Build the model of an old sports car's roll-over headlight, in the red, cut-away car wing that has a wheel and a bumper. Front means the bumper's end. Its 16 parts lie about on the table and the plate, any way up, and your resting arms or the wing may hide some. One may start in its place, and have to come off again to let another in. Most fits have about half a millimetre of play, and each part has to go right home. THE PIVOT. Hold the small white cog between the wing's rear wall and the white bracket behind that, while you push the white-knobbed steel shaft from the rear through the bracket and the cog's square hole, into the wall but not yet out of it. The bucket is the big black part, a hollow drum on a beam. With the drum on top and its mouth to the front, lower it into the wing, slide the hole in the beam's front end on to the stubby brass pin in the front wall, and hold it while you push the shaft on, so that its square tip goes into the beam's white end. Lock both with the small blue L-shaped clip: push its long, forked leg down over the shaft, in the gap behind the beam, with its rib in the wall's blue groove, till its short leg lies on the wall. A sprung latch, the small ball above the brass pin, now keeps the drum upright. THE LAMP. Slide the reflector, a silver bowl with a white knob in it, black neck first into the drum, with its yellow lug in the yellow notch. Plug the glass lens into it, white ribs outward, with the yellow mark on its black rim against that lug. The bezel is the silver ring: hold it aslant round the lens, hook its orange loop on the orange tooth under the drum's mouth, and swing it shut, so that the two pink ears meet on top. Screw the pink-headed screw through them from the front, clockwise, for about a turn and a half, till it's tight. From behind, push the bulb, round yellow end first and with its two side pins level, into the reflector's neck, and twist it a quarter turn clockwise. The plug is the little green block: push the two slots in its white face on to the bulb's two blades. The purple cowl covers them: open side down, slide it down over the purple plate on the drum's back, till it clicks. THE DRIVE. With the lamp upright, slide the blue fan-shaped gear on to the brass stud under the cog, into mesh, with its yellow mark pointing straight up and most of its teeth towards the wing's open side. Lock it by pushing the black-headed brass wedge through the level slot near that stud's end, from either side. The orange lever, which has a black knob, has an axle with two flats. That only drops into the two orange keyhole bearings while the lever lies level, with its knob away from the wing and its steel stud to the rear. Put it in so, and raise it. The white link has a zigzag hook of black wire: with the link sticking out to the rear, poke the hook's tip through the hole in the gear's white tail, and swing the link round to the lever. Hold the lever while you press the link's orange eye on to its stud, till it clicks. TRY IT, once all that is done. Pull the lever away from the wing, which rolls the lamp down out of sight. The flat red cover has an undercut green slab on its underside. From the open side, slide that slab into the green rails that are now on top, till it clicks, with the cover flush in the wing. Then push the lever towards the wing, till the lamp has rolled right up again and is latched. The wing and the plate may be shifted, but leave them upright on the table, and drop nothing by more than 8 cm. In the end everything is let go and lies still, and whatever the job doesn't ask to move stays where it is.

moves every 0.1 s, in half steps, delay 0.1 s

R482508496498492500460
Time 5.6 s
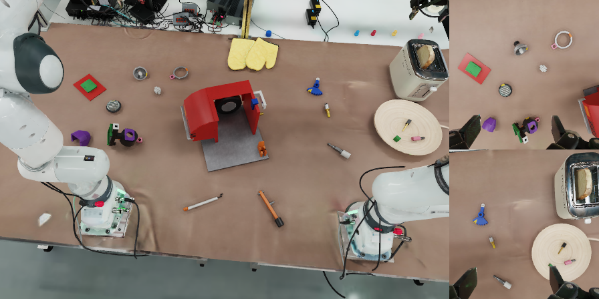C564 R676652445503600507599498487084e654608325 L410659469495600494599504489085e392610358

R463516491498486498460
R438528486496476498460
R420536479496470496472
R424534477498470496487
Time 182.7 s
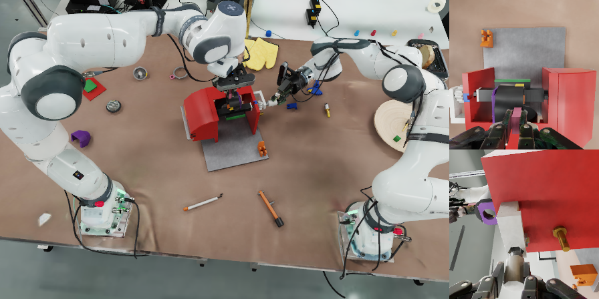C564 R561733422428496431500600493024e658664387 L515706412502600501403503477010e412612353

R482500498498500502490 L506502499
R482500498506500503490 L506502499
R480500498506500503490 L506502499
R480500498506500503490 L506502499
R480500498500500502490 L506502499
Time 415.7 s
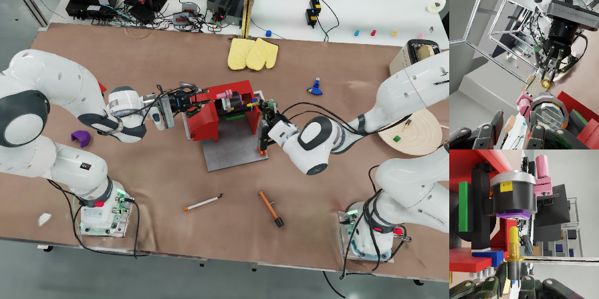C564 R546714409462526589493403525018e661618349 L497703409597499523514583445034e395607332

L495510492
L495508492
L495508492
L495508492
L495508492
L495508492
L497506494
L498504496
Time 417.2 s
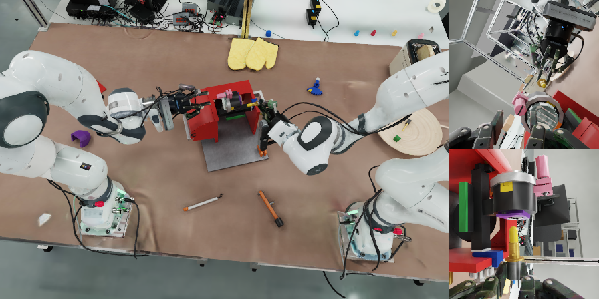C564 R546714409462526589493403525018e661618349 L496704407597500523513583446034e395607332

L525502512545500510500
L531502513549502511500
L536504517551502511500
L540506518551500511500
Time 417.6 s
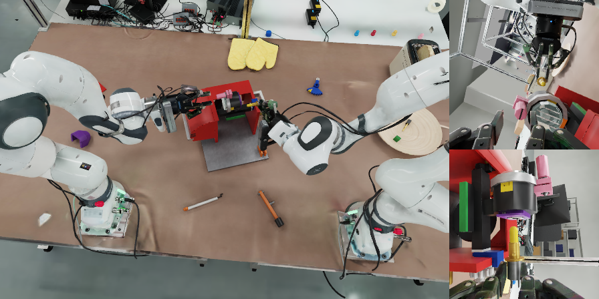C564 R546714409462526589493403525018e661618349 L498703407597500523509593464034e396607331

L542510520537500507500
L544516520522500504500
L542520520512500503500
L540522522506500501500
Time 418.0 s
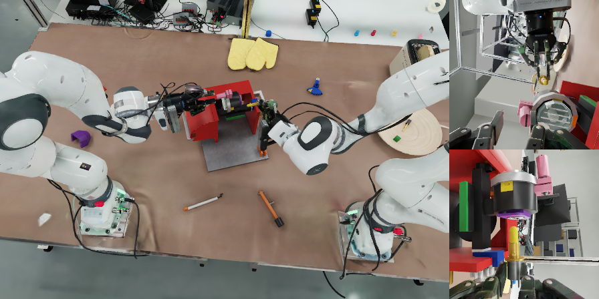C564 R546714409462526589493403525018e661618349 L502702407597499523506598481034e396607331

L538522523
L534522523
L532522521
L532520519
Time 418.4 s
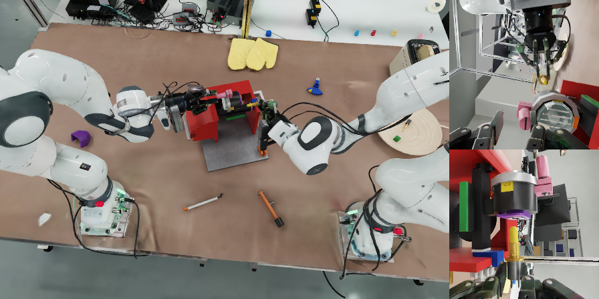C564 R546714409462526589493403525018e661618349 L503702408597499523505598482034e397607333

L532520519
L532520519
L532520519502502500466
L532520519502502500466
L532520519502502500468
L534508517502502498483
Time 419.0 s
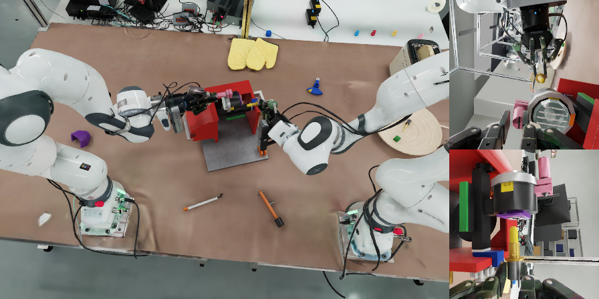C564 R546714409462526589493403525018e661618349 L503704408597501523504598482009e397607334

L534500517
L534496517
L534496515502502496500
L534496515501504494500
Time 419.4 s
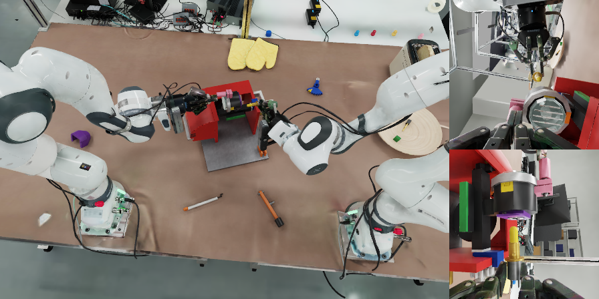C564 R546714409462526589493403525018e661618349 L503705409597502524503598482000e397607335

L533496513501504494500
L533496513501504494500
L533496513501504494500
L533496513501504494500
L540494516501504494500
L544494520501504494500
L544494520501504494500
L544494520547504506500
L544492518592504516500
L544492518627504524500
L544490516641504527500
L543490514649504528500
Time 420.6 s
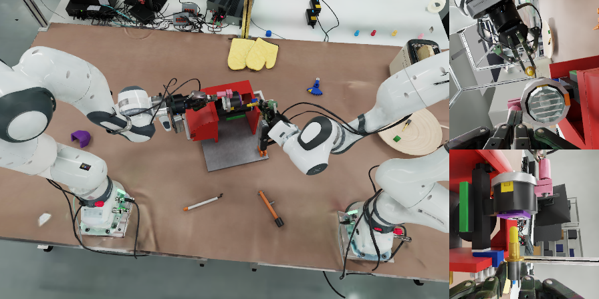C564 R546714409462526589493403525018e661618349 L503706410597502524490594533000e398607336

L545488514653504530500
L545488512656506532500
L545488510658506532500
L545490510660506533500
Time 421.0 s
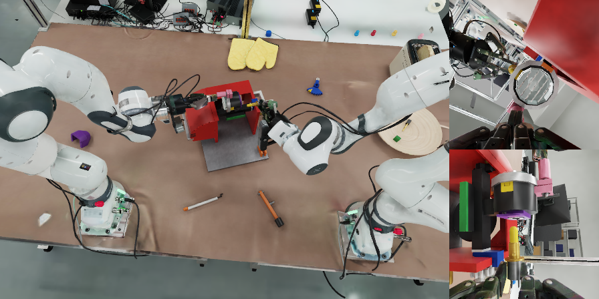C564 R546714409462526589493403525018e661618349 L503705410597501525477543587000e398607336

L545492508660506533500
L545492508662506535500
L545494506664506535500
L547496504666506537500
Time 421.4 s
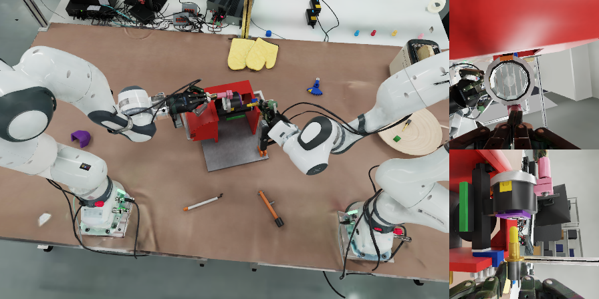C564 R546714409462526589493403525018e661618349 L503704411597501525476477594000e398607336

L546496502668506537500
L546496500670506536500
L548498500672508538500
L548498498674508538500
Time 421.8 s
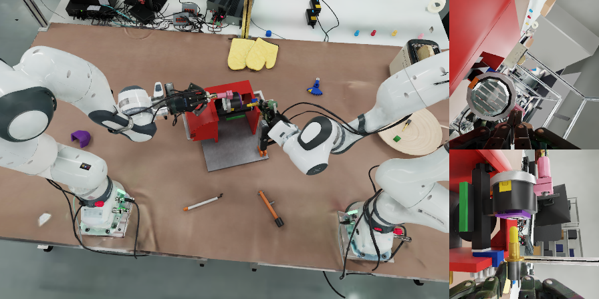C564 R546714409462526589493403525018e661618349 L503704411597502526488415552000e398607336

L548496498674508538500
L548496496676510538500
L548498496678510538500
L548498496680510539500
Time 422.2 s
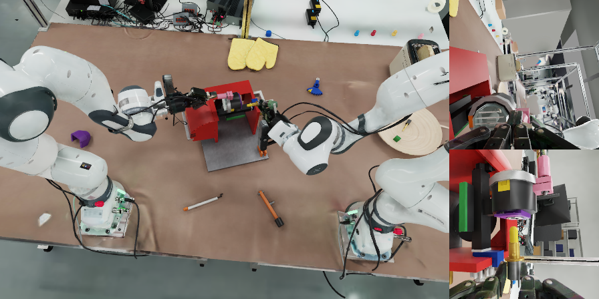C564 R546714409462526589493403525018e661618349 L503704412596502527508402479000e398607336

L548498496680510539500
L548500494637510529500
L548500494594510517500e524506540
L548500494551512507500
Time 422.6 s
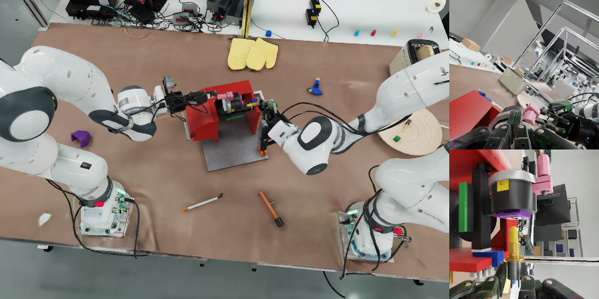C564 R546714409462526589493403525018e661618349 L503704412596502527523443421000e398607336

L548500494522512500500
L547500492510512497500
L545500492506510497500
L524510502502506498500
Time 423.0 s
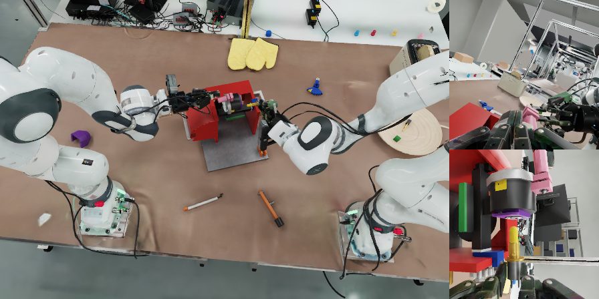C564 R546714409462526589493403525018e661618349 L507702410597500524522457412000e400607336

L509518507
L505520508
L503520508
L503520508
L503520508
L503520508
L503520508
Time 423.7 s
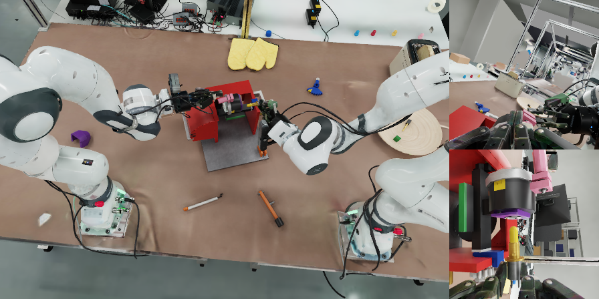C564 R546714409462526589493403525018e661618349 L508702410597499523521457412000e401608337

L503518508
L503514508
L503508506
hold
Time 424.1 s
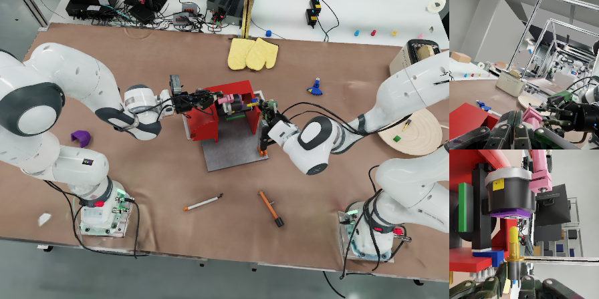C564 R546714409462526589493403525018e661618349 L509704411597500524521457412000e401608340

L500496498
L497494494
L495492494
L495492494
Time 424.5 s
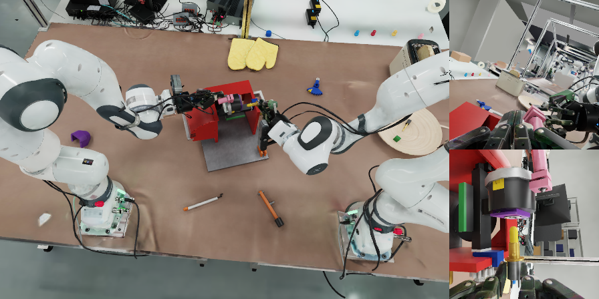C564 R546714409462526589493403525018e661618349 L509705412597500523521457412000e401608342

L496492496
L496492496
L495492494
L496492496
L492492499
L490492501
L482492502
L474492502
L466492497
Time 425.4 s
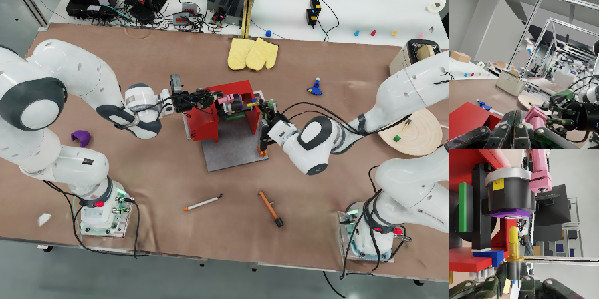C564 R546714409462526589493403525018e661618349 L509705412597500523521457412000e401608342

L457492490
L454494480
L453492474
L457488472
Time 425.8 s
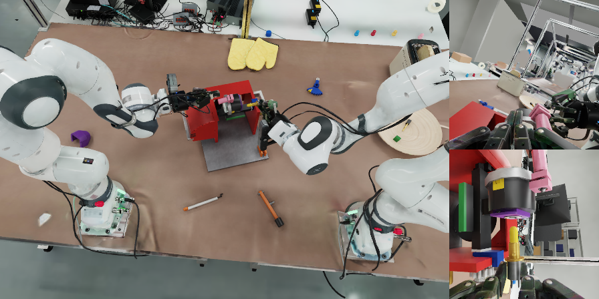C564 R546714409462526589493403525018e661618349 L505706413597499523521457412000e401608343

L461482473
L463478473
L463478471
L463478469
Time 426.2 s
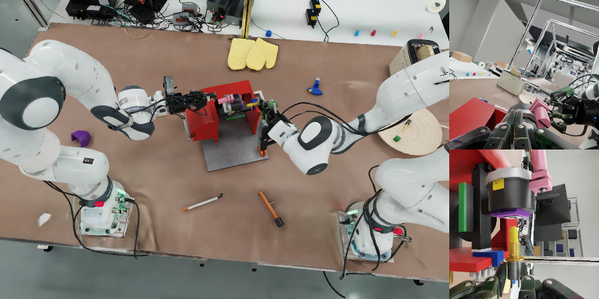C564 R546714409462526589493403525018e661618349 L502707412597499523521457412000e400608342

L465478471
L470478475
L474478478
L478478482453502488540
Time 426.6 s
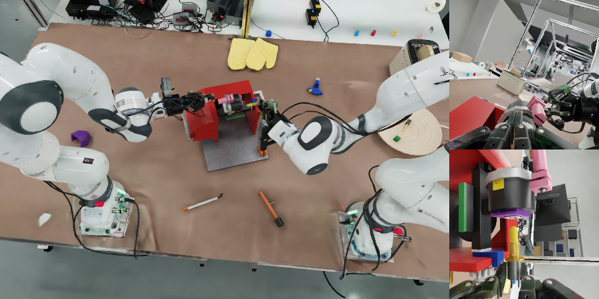C564 R546714409462526589493403525018e661618349 L500707410597499523521458412000e400608339

L480478484408502478540
L483476486375502469538
L489476487360502467526
L493478487354502465514
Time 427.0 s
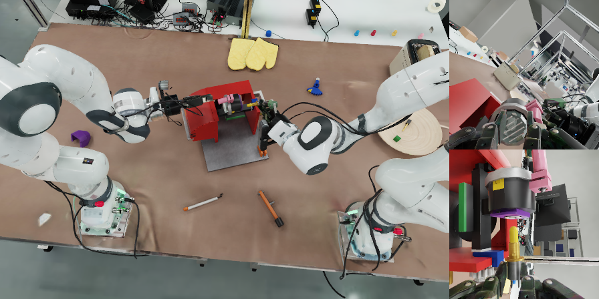C564 R546714409462526589493403525018e661618349 L499707410597499523514422439032e399607338

L495480486352502466500
L495484488350502466500
L493486491348502466500
L493486491346502466500
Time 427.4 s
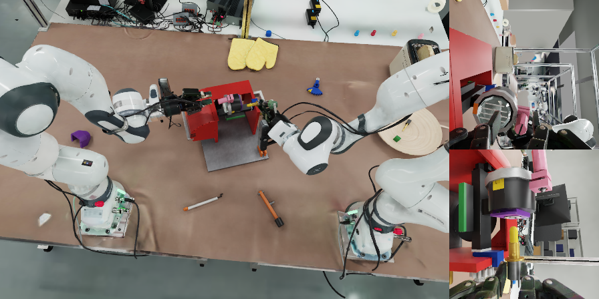C564 R546714409462526589493403525018e661618349 L498706409597498522494402519040e398607338

L493488491346502466500
L495488490344502466500
L495488490344502466500
L495488490342502466500
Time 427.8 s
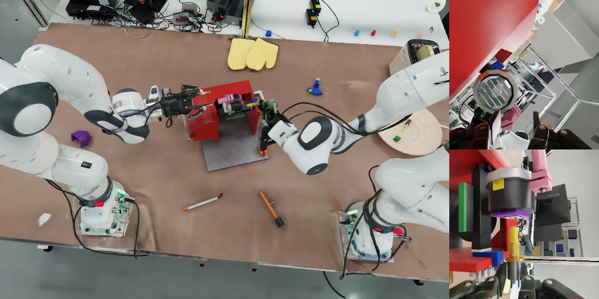C564 R546714409462526589493403525018e661618349 L498706409597498522480445581040e398607338

L493486493340502467500
L493486493340502467500
L493484493338502465500
L495484492336502465500
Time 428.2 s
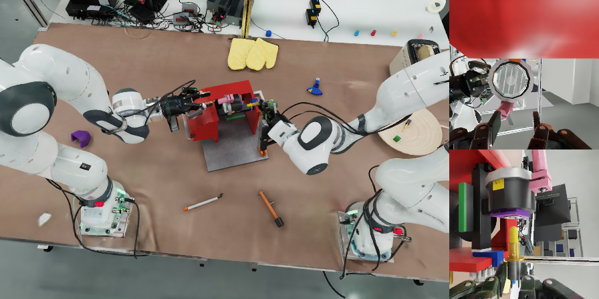C564 R546714409462526589493403525018e661618349 L498706409597498523478520595040e397607338

L497482492334502463500
L497484492334504463500
L497482492332504463500
L497482492330502462500
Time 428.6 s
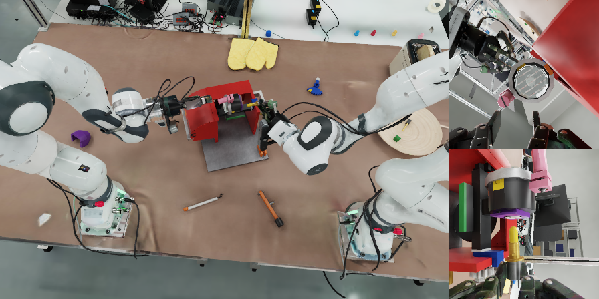C564 R546714409462526589493403525018e661618349 L498706409597498523487578562040e396607338

L497482494330502462500
L499482494373502472500
L499482492418502482500
L499482494457502490500
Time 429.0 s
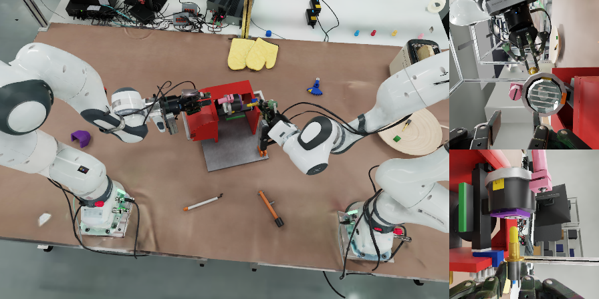C564 R546714409462526589493403525018e661618349 L498706409597499523502600496040e395607338

L499482494482500496500
L499484494492500499500
L499484494
L499482494
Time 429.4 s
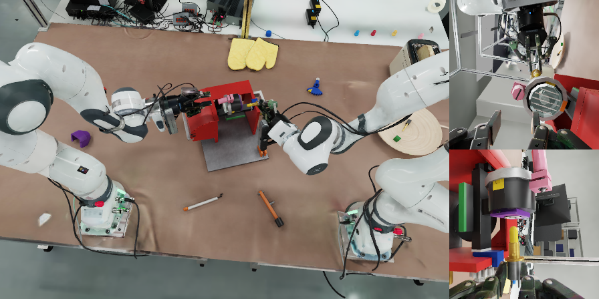C564 R546714409462526589493403525018e661618349 L498706409597499523505599484040e395607338

L499482494
L499482494
L497482494
L498482496
L498484496
L498486496
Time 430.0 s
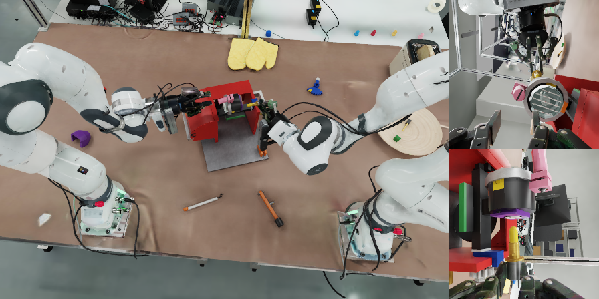C564 R546714409462526589493403525018e661618349 L498706409597499523505598483040e395607338

L498488496
L498488496
L498488496
L498488496
L498488496
L496486496
L496488498
L496492498
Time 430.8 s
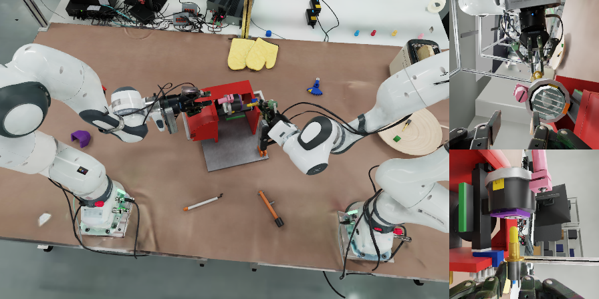C564 R546714409462526589493403525018e661618349 L498705408597499522505598483040e394607337

L496498498
L496502496
L496504498
L498502498
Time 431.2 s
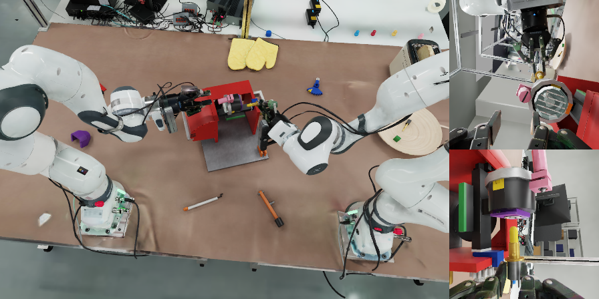C564 R546714409462526589493403525018e661618349 L498704408597499523505598483040e394607335

hold
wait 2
L500502498494500499500
L502502496488500497500
L507502491479500494500
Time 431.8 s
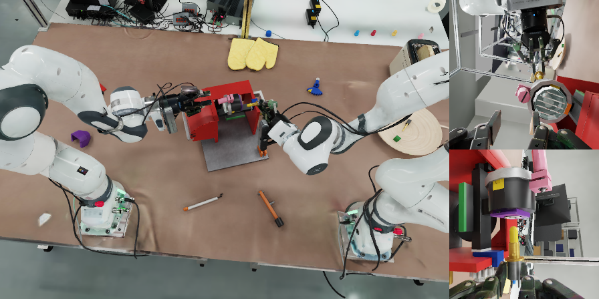C564 R546714409462526589493403525018e661618349 L498704408597499522505598482040e394607335

L511502489473500492500
L513502487467498491500
L513502489463496491500
L511502493473496492500
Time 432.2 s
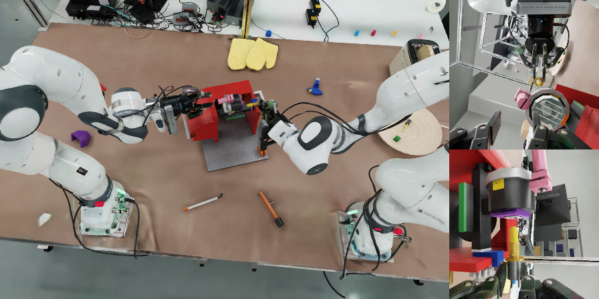C564 R546714409462526589493403525018e661618349 L499705406598499521508595468040e394607335

L511502493473496492500
L511502493471496493500
L510502495473496494500
L510504495475496494500
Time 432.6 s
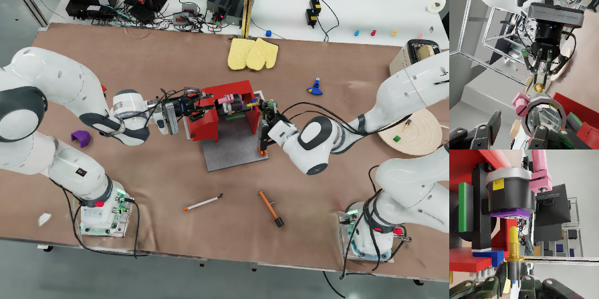C564 R546714409462526589493403525018e661618349 L501705404598499522511589455040e394607335

L510502495475496494500
L508502497484496496500
L506502499490496497500
L504502502496496498500
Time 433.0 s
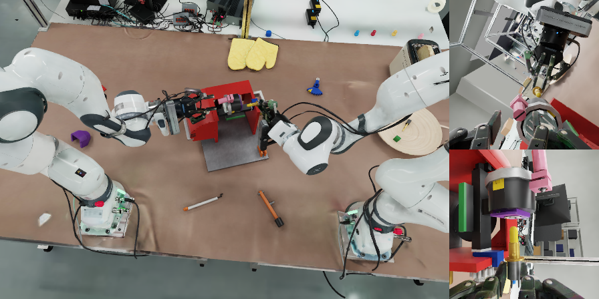C564 R546714409462526589493403525018e661618349 L502705403598499522513583446040e394607335

L502502504
L502502504
L502502504
L502502504
L502502504
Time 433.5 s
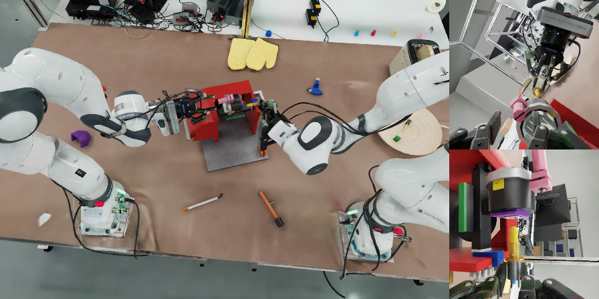C564 R546714409462526589493403525018e661618349 L502705403597499522513582445040e394607335

L504504502
L502504500
hold
hold
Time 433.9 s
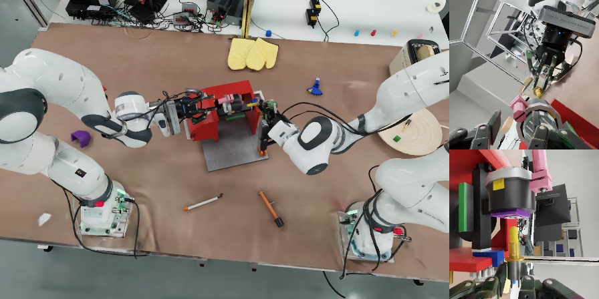C564 R546714409462526589493403525018e661618349 L502705403597499523514582444040e394607335

hold
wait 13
L506502501
L512502503
L521502506
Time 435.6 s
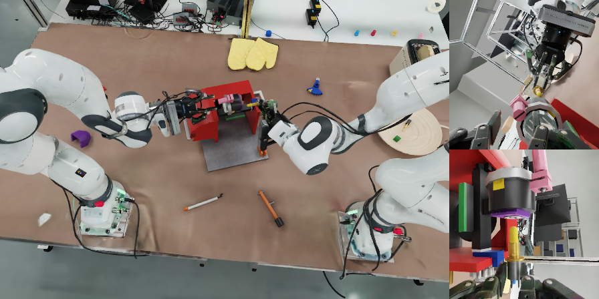C564 R546714409462526589493403525018e661618349 L502705403597499524514582445040e394607335

L527502508
L533502511
L535504513
L537506513
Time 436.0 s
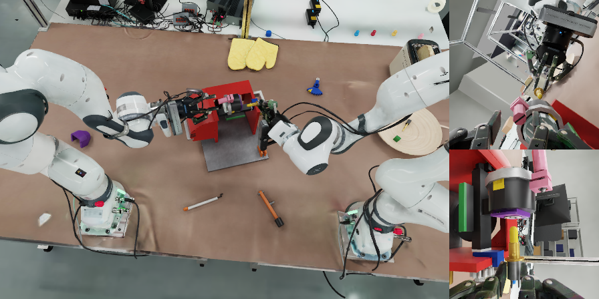C564 R546714409462526589493403525018e661618349 L504704403597499524515582445040e395607335

L533508511
L533508511
L533508511
L531506509
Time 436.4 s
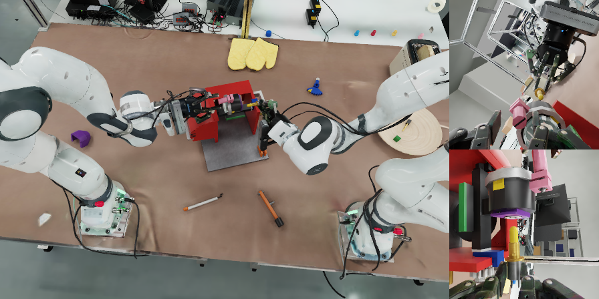C564 R546714409462526589493403525018e661618349 L506704404597499524515582445040e396607337

L527506506
L520506504
L518506502
L516504503
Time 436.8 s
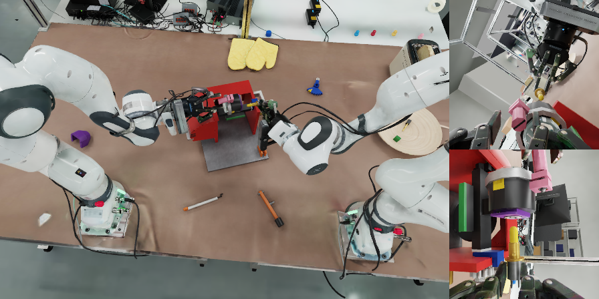C564 R546714409462526589493403525018e661618349 L508705405597499524515582445040e397607338

L516504503
L516504503
L516504503
L516504503
L516504503
L514504503
L511504505
L505502506
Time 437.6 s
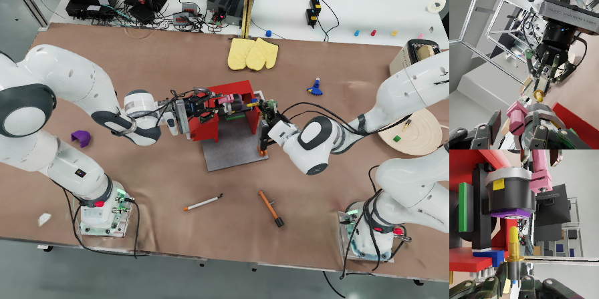C564 R546714409462526589493403525018e661618349 L510705405597499523514582445040e398607339

L498502504
L496500502
L494498503
L494496503
